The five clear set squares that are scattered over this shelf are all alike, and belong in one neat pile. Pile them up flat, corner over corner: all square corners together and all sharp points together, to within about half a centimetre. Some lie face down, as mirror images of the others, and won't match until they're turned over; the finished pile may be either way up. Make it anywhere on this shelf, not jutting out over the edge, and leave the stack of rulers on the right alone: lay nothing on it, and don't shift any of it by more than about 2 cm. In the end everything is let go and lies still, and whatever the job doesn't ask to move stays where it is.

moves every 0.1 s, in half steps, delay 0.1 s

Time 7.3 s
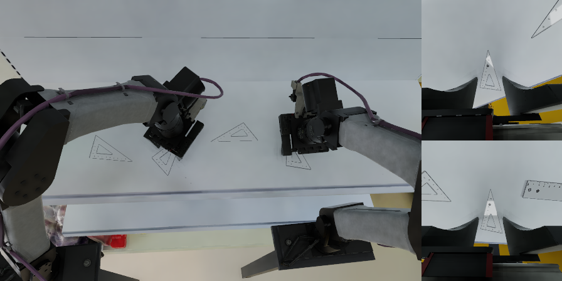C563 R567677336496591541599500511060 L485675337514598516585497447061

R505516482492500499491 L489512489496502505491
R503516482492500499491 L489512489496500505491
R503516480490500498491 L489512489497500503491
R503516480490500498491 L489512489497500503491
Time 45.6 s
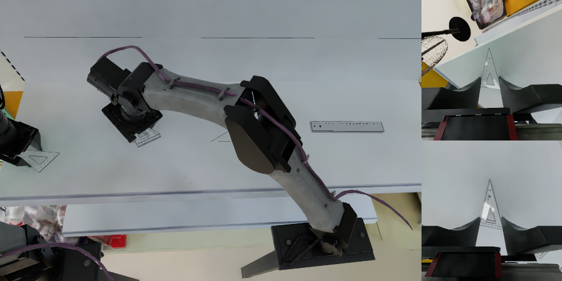C563 R463675345473592528570499571058 L394675326482598509533497594045

R502502501500500500513 L503508497
L503508497
L503508497
L503508497
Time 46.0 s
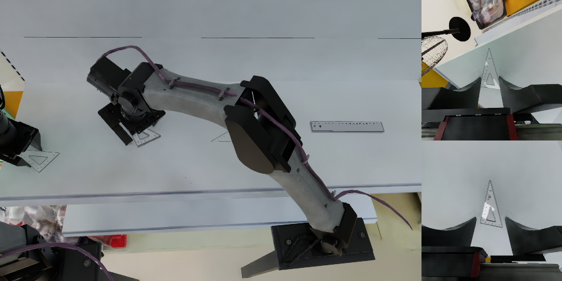C563 R463675346473592528570499571074 L394675326482598509533497594045

L503508497
L503508497
R497488503499500502500 L503508497
R492474505500500504500 L503508497
R490460505 L500494506501500498500
R487446506 L496480516503500499500
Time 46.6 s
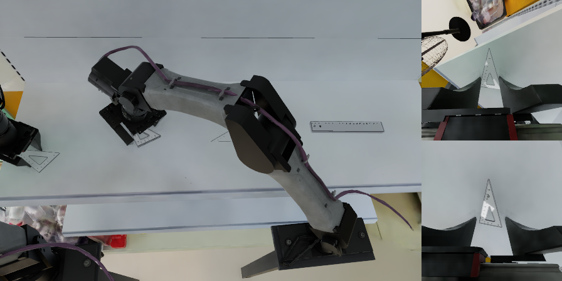C563 R464675346474592528571499571074 L394675326482598509533497594045

R492438505502494505500 L496464516
R502440505503490503500 L496448516
R544440502504470495495 L505440521508502501500
R579432500504450489495 L512434526510504502500
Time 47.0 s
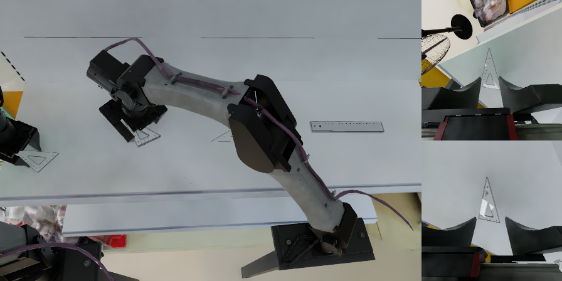C563 R466671346476593527570497572074 L394673325484599506533500594045

R617430498501428485492 L552428533512514502500
R629436498499414485495 L588422538514522503500
R637452495497404486500 L625432543515528501500
R638468491496398488500 L637440544515528501500
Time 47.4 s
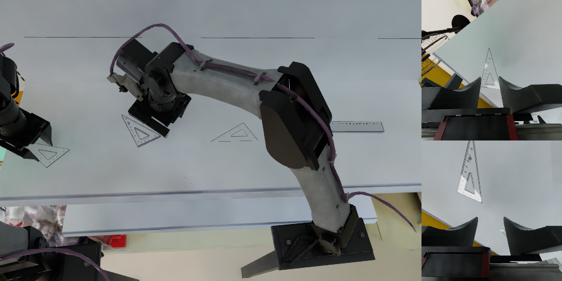C563 R486666346481596518546492588066 L406667327485599507545501590045

R635480488494396493500 L646454543515526501500
R631486488493394497500 L648462544513524501500
R609494488492402503500 L648476544511520500500
R590500489492410510500 L647488541506516500500
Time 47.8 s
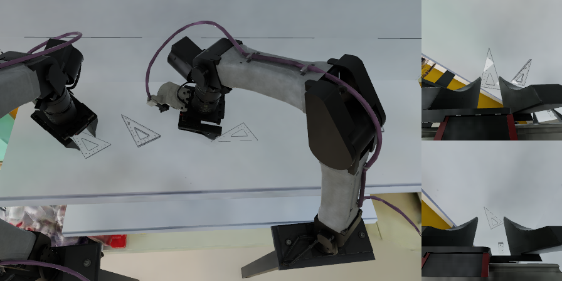C563 R512667345485599503504497600066 L432662333488598513563497577045

R551504490495432513500 L644500544504508501500
R523502491497450514500 L643506551506504500500
R497492492499466513500 L591516552506496500500
R487484495501478513500 L540520547506490500500
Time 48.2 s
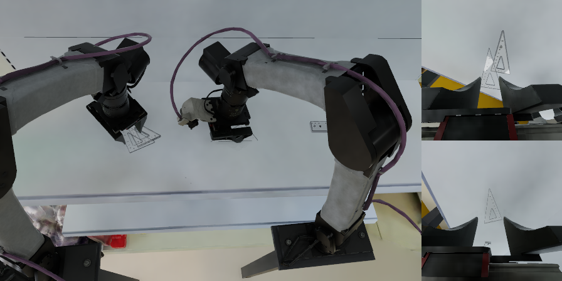C563 R524671344485599493475503597066 L458665339490599514572498569045

R484480496502486511500 L500510539506488500500
R487480495502490511500 L493500536509490499500
R487480495502494511500 L490490532509492499500
R487480495500494511500 L489488528508494501500
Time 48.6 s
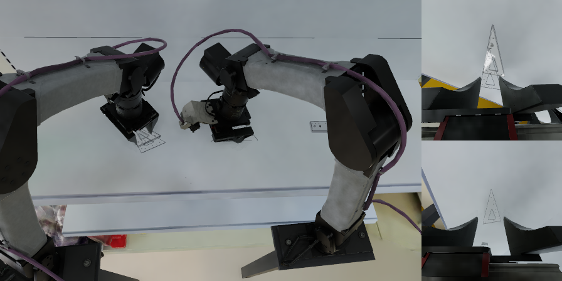C563 R524671343484598492470502595066 L461669341489599513571499570045

R488482498501496509500 L491488524506494500500
R493490497 L493486523506494500500
R496494499 L493486523506494500500
L493486523506494500500
